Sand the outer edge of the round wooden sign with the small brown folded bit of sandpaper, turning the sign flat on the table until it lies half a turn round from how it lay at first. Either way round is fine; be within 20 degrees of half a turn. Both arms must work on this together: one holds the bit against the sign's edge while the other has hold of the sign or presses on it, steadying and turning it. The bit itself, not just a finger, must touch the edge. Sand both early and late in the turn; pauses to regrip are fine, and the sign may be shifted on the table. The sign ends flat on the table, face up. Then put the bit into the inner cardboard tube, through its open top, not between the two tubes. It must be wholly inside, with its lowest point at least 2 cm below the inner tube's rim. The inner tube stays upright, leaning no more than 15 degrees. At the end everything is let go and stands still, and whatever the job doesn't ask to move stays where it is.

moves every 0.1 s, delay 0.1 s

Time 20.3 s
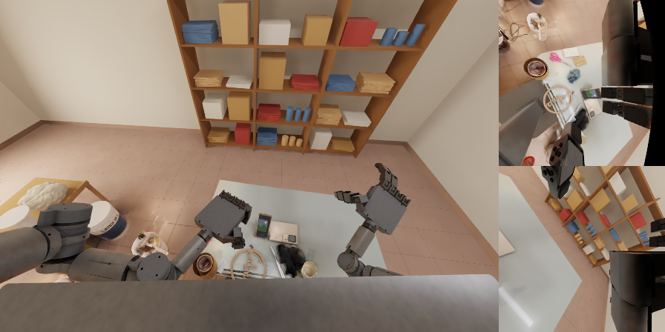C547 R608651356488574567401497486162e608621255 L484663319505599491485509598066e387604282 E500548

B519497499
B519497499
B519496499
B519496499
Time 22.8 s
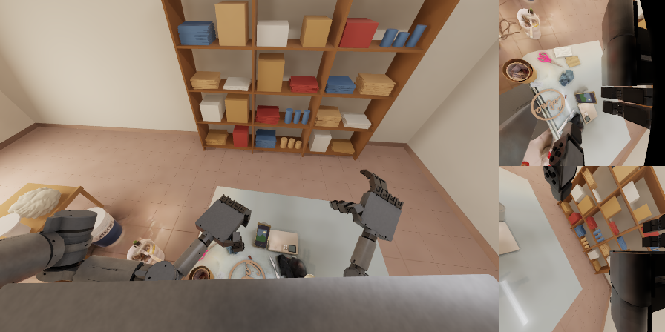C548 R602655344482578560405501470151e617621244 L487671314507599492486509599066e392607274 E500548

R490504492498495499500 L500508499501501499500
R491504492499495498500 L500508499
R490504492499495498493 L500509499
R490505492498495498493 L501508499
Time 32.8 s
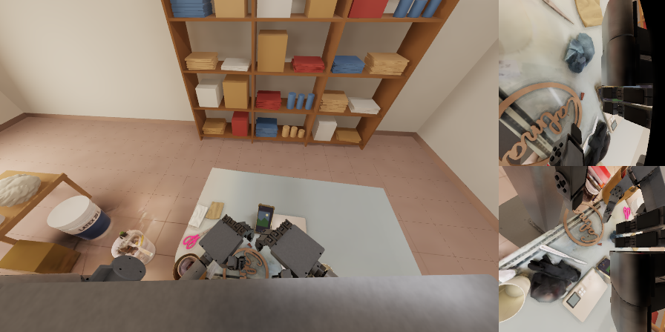C547 R523678289485598490498489401091e631621248 L492698309525597502499499600066e421620253 E500548

R497515501 L499506500e494511503
R498510501 L501505499e497508500
R498510501 L499505501
R497513500 L500506501501500499500
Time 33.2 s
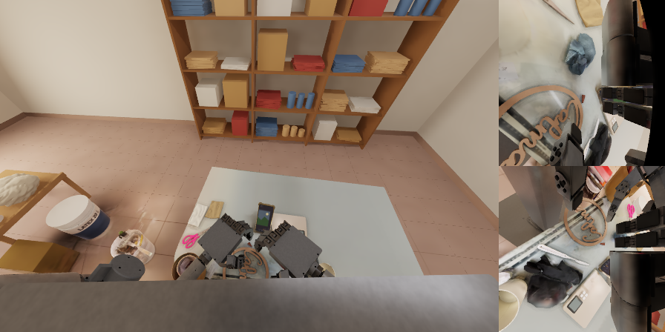C548 R518681288484598490497490401091e624622245 L488697308526597502501498600066e416621253 E500548

R497515500 L501507499
R497515500 L500507499
R498510500 L501504500e497506503
R497510500 L500506500e496508505
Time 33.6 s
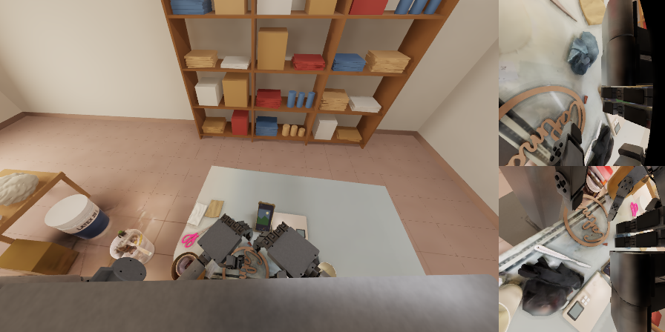C548 R517682290485598490498490401091e622621249 L488696309526596502500498600066e417619253 E500548

R497512500 L501506499
R497515500 L500507500500500499500
R497514501 L499507500e500508499
R498510500 L501506499e502505498
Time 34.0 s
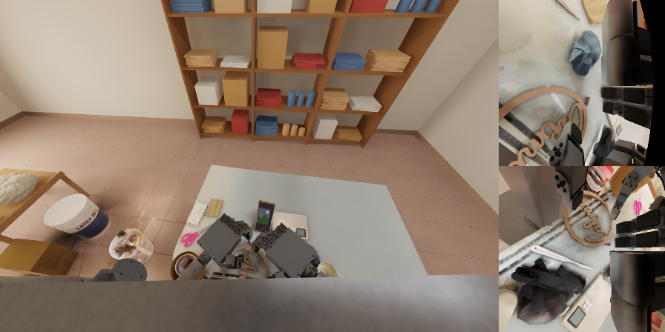C547 R518684290485598490498489401091e622620250 L491694309527596502500498600066e420618253 E500548

R498509500 L501504499
R497511501 L500505499501501499500
R497510501 L501505499e499507502
R498510500 L500506500
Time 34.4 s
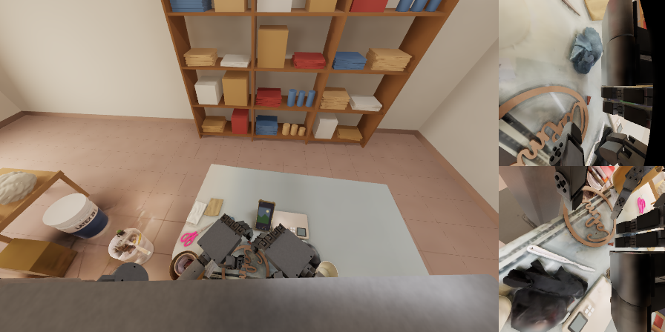C547 R517685291485598490498490401091e621620251 L491693309528596503501497600066e420617253 E500548

R498509500 L500504500
R498508500 L501503499
R498506500 L501503499
R499505500 L502503499
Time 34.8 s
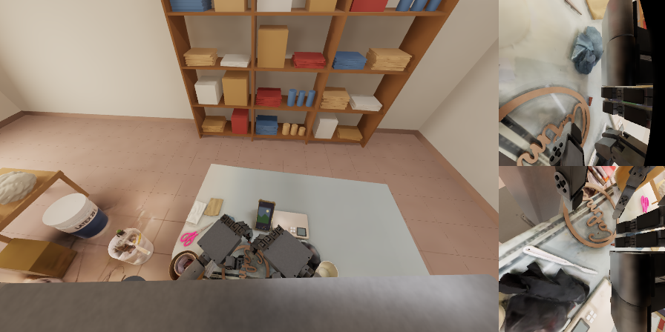C547 R512689288485598490499489401091e614621249 L486694307528596503501497600067e416619249 E500548

R499506500 L502503498
R499506500 L501503499
R499505500 L501503499
R498504500 L501502499
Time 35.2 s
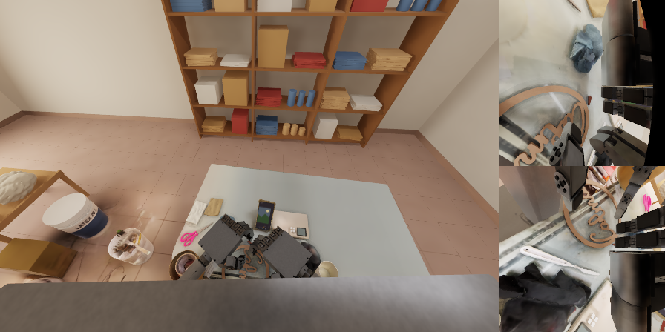C547 R512691288485598490499490401091e612622249 L487695307529596503501496600067e416620248 E500548

R500500500 L500500500 B500500500
R500500500 L500500500
L498502500
L499501499
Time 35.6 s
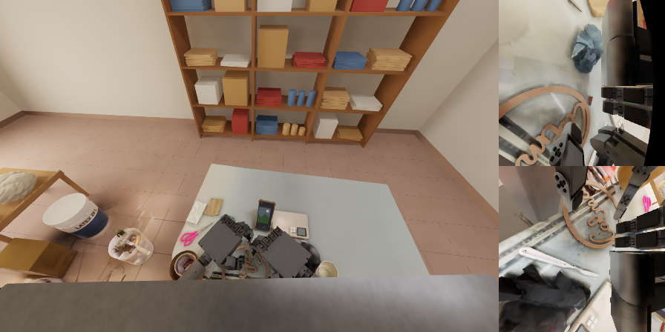C547 R511691288485598490499490401091e611622249 L487695307528596503501496600067e416620248 E500548

L500501500
hold
hold
hold
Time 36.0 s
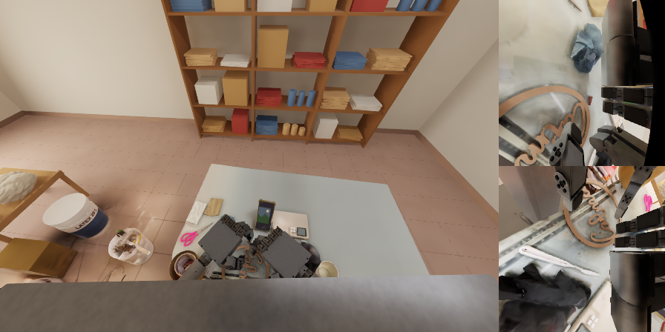C547 R511691288485598490499490401091e611622249 L487695307528596503501497600067e416620248 E500548

hold
hold
R500502500
R500503500
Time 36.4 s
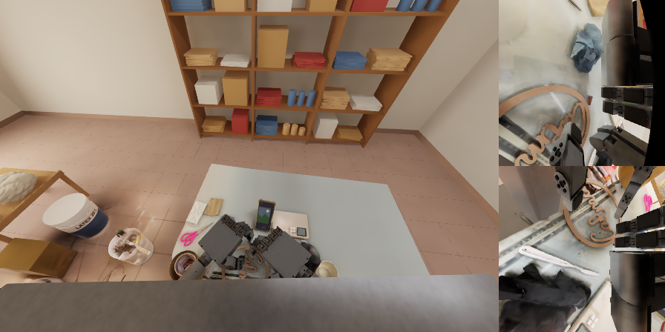C547 R511691288485598490499490401091e611622249 L487695307528596503501497600067e416620248 E500548

R500503500
R500503500
R500503500
R500503500
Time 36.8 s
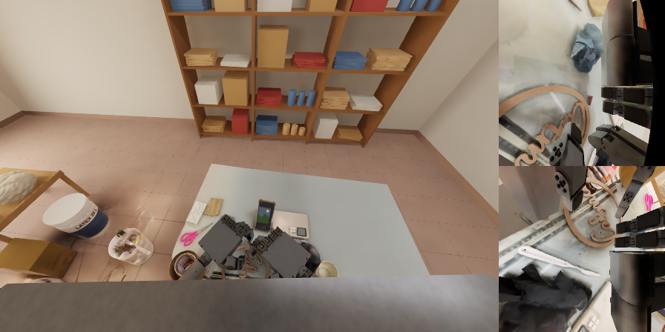C547 R511692288485598490499490401091e610622249 L487695307529596503501497600067e416620248 E500548

R500503501
R500503501
R500502500
R500502500
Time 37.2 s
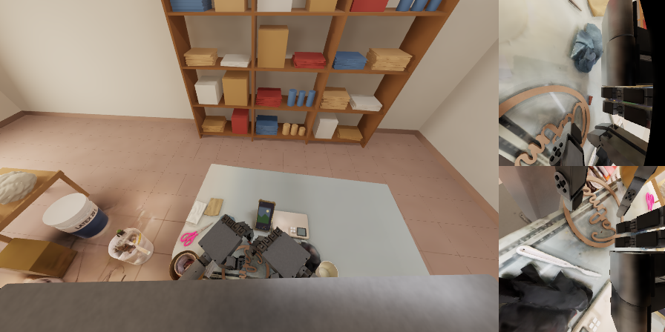C547 R511693289485598490499490401091e610622249 L487695307529596503501497600067e416620248 E500548

R500503500
R500503500
R500503500
R500504500
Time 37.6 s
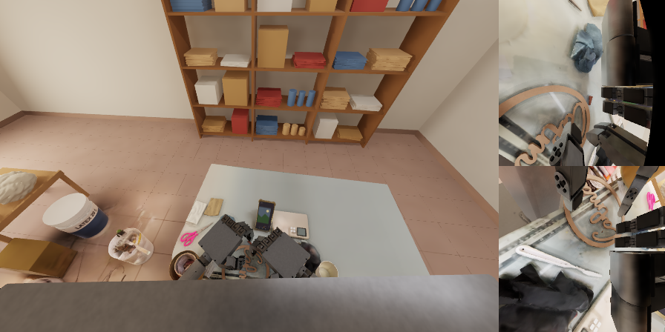C547 R511694288485598490499490401091e609622249 L487695307529596503501497600067e416620248 E500548

R500503500
R499503500
R500503500
R500503500
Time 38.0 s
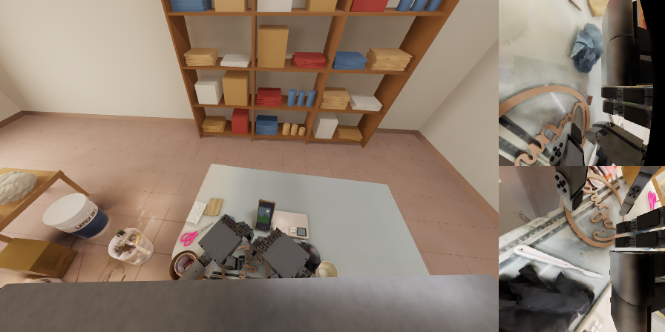C547 R511695289485598490499490401091e608622249 L487695307529596503501497600067e416620248 E500548

R500503500
R500503501
R500503501
R500503500
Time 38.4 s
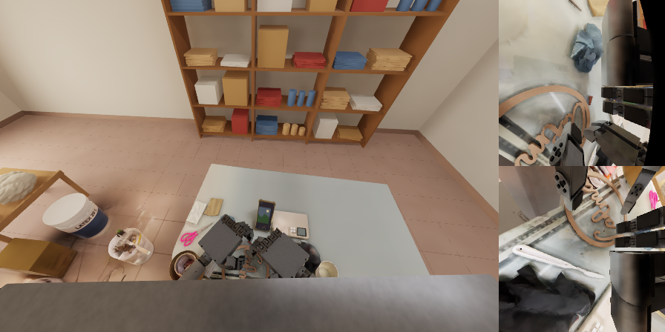C547 R511696289485598490499490401091e607622249 L487695307529596503501497600067e416620248 E500548

R500503500
R500503500
R500503500
R499503500
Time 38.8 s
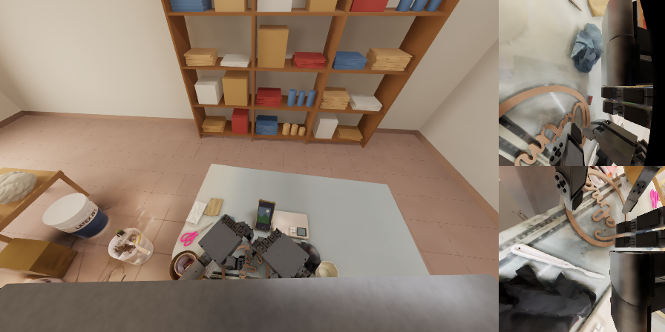C547 R511697289485598490499490401091e606622249 L487695307529596503501497600067e416620248 E500548

R500502500
R500502500
R500503500
R500503500
